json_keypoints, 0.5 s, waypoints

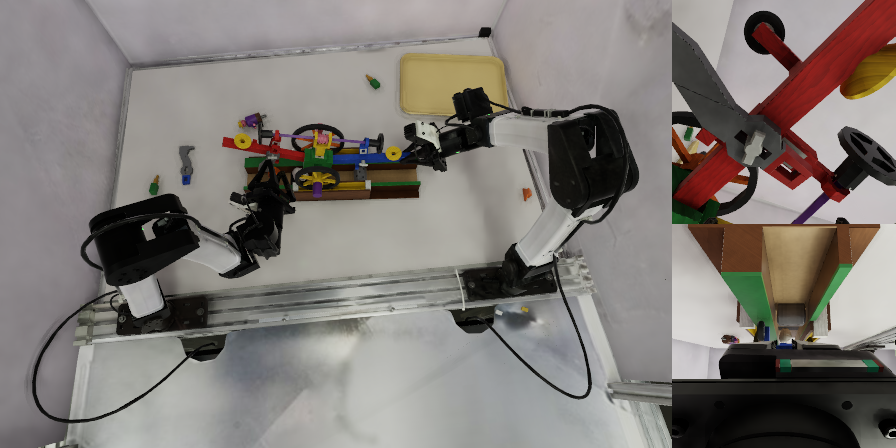R 313 -195 89, 6 85 -53, -100 7 0, 14. L 276 115 153, 99 -12 0, 5 39 92, 51. Camera -145 5 885, 36 -2 -93, -9 -100 -2
{"right": {"points": [305.8, -296.8, 152.5, 329.9, -196.2, 89.4, 296.2, -193.8, 89.4]}, "left": {"points": [156.6, 129.0, 153.2, 277.5, 128.8, 185.3, 274.1, 101.2, 120.4]}}

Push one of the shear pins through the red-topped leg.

{"right": {"points": [306.3, -297.5, 151.8, 323.0, -196.2, 88.8, 303.0, -194.9, 88.9]}, "left": {"points": [160.9, 232.7, 187.3, 282.9, 218.0, 202.7, 276.6, 230.7, 143.2]}}
